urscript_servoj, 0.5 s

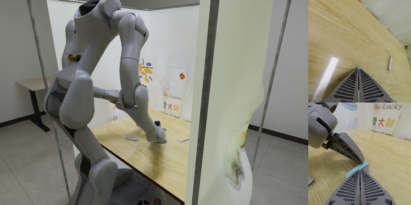R joints -81 -18 -8 -69 -6 27 27, 288 -99 18, 61 60 -53, 70 -71 0, 0. L joints 79 -5 14 -94 -33 33 5, 329 -62 23, 50 -45 -74, 12 -81 58, 0. Camera -609 -835 702, 72 60 -34, 64 -77 0
servoj([-1.4064, -0.3097, -0.1479, -1.2013, -0.1002, 0.4674, 0.4688]) # right
rq_move(255) # right
servoj([1.3763, -0.0836, 0.2444, -1.6479, -0.5694, 0.5746, 0.0939]) # left
rq_move(255) # left

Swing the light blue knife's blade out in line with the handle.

servoj([-1.3945, -0.3187, -0.1429, -1.1947, -0.0885, 0.4672, 0.4837]) # right
servoj([1.3776, -0.0824, 0.2433, -1.6474, -0.5719, 0.5853, 0.0969]) # left
